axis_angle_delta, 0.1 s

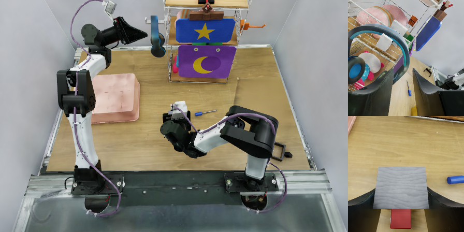R 272 -12 57, 94 12 -31, 12 -99 -1, 60. L 528 110 303, 25 -95 20, -81 -9 58, 31. Camera -167 -19 861, 49 2 -87, -1 -100 -2

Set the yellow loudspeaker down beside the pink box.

right position: 0.1 0.1 4.2; rotation: 0.19 -0.22 0.96 1.8; gripper: 1.9
left position: -0.1 0.0 0.2; rotation: 0.07 -0.34 0.94 0.4; gripper: 3.1
